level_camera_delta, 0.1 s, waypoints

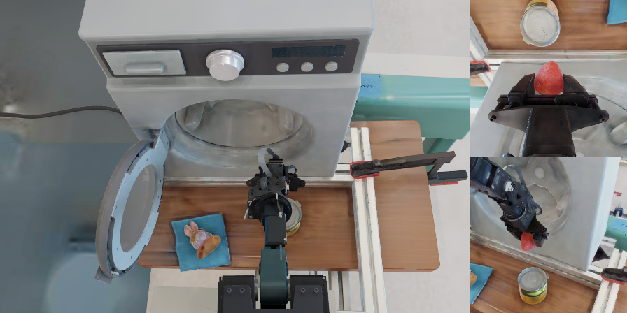R 9 773 299, 4 91 41, -100 2 5, 37. Camera 923, -8 91 41, 100 9 0

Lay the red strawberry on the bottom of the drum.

R478495510504491500484
